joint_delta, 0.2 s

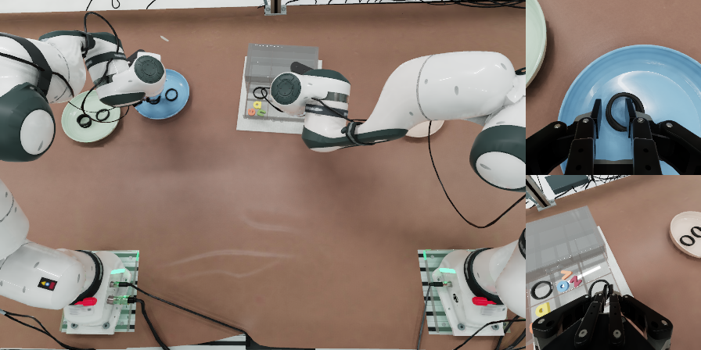R joints 35 33 14 -104 -47 133 110, 506 -89 84, 39 -22 -89, -50 -87 -1, 8. L joints -16 26 5 -125 61 154 -114, 592 441 43, 35 36 -86, 71 -70 0, 28. Camera -44 20 1046, 32 3 -95, 0 -100 -3

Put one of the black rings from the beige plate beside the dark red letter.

R498502504504521493486492 L500493499496499498501499
